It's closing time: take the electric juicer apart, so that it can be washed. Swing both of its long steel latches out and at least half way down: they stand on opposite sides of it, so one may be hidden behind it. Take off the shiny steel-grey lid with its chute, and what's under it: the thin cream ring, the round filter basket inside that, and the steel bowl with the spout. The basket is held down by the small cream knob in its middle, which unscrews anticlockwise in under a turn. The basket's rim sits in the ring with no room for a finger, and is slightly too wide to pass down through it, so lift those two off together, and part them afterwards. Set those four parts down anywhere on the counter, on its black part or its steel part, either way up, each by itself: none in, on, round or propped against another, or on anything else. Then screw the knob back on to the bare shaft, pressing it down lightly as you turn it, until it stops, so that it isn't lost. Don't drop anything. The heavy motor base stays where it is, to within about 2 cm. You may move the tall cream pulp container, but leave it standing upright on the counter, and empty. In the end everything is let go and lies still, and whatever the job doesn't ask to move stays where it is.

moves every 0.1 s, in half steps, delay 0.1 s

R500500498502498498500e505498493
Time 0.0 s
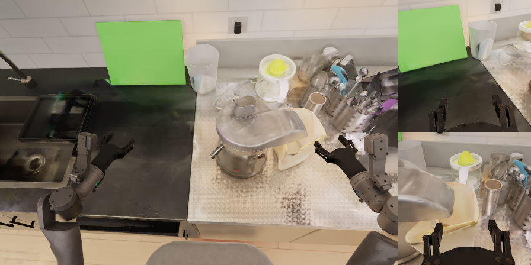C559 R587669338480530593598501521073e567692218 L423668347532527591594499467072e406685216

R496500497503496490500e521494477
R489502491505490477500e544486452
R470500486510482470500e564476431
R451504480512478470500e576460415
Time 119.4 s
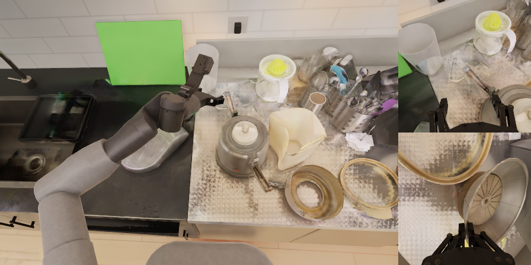C559 R676708306514582556519442579005e626618211 L498655377537560570588500453072e408632290

R501496504
hold
hold
hold
R502500471
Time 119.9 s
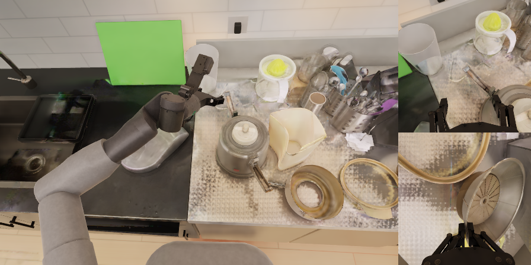C559 R676707307514581557519441579005e626618210 L498655377537560570588500453072e408632290

R507498443
R514504420
R515510415
R514514422
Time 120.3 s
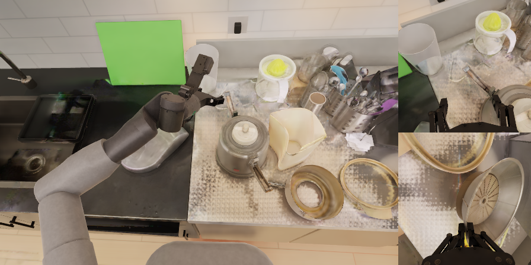C559 R677706299514580559518440578005e624616204 L498655377537560570588500453072e408632290

R516518425
R510516450
R512518456
R511520458
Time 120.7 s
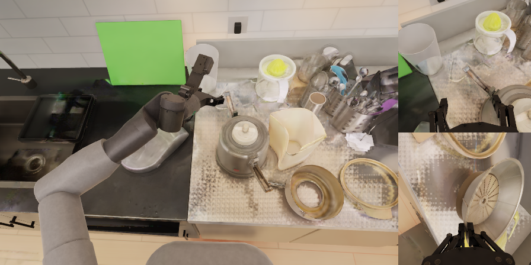C559 R680707288514580559518440578005e623614199 L498655377537560570588500453072e408632290

R514520454
R509522462
R506526471
R505528473
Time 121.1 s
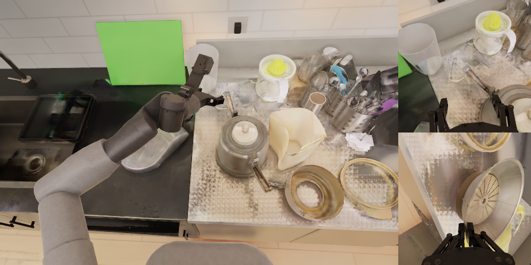C559 R682709283514580559519440577005e623614198 L498655377537560570588500453072e408632290

R502520482
R500518486
R500520488
R498522488
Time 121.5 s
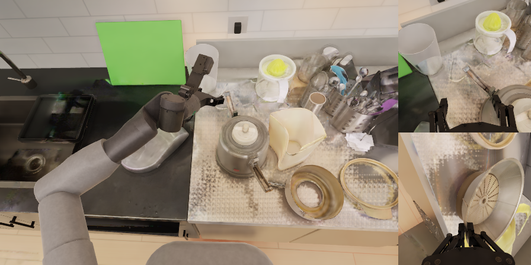C559 R683712281514580559518440578005e623614199 L498655377537560570588500453072e408632290

R498522488
R500522488
R502518486
R500516484
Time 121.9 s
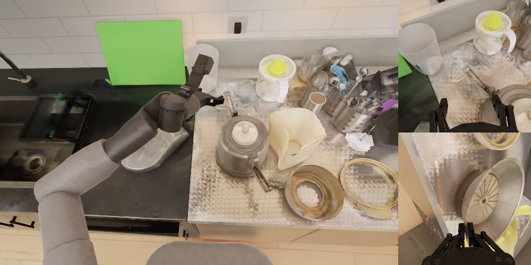C559 R682714282514580559518439577005e623615201 L498655377537560570588500453072e408632290

R498512484
R498512486
R498512486
R500512486
R500508488
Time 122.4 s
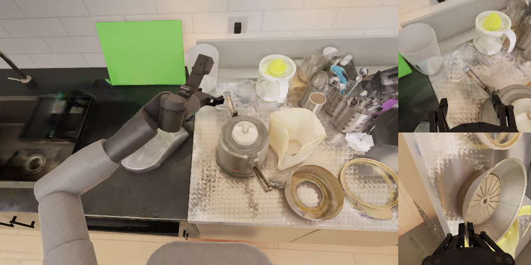C559 R682715281514580558519440578005e623615201 L498655377537560570588500453072e408632290

R499504492
R499504492
R499504494
R499504494
R499504496
R499504496498500500522
R499504496498500500522
R500502498500500500517
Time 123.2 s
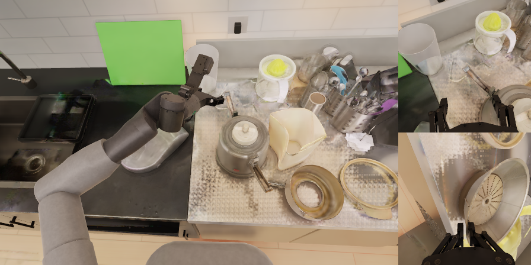C559 R682716280514581557519441579015e623615201 L498655377537560570588500453072e408632290

hold
hold
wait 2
R496474486
R492448471
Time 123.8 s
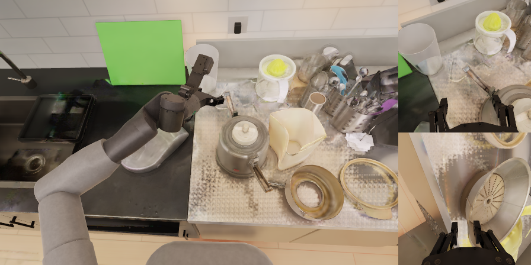C559 R682715279514581557519441579025e623614200 L498655377537560570588500453072e408632290

R494432469502500500540
R493430475502500502540
R491428481500500500535
R494426485500500500516
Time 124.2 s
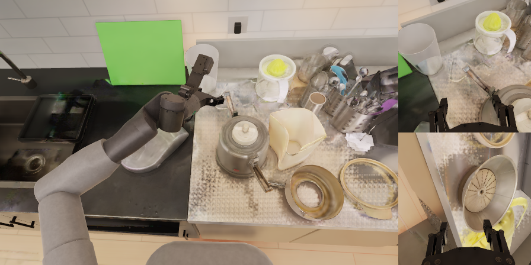C559 R681703273513581557519442579062e619610190 L498655377537560570588500453072e408632290

R493424491502500500506
R494424489
R495454495
R498484500
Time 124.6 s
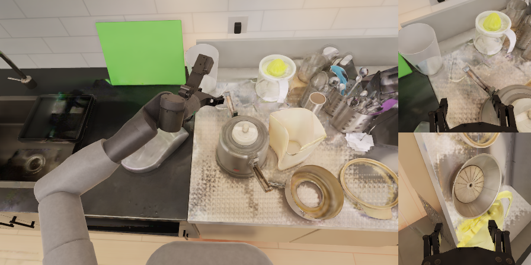C559 R680689270514581557519441579072e615607184 L498655377537560570588500453072e408632290

R496500501
hold
hold
hold
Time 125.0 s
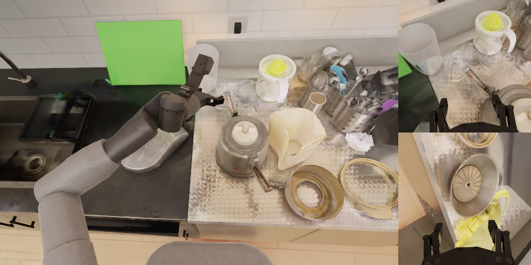C559 R679688271514581557519441579072e615606183 L498655377537560570588500453072e408632290

hold
hold
hold
hold
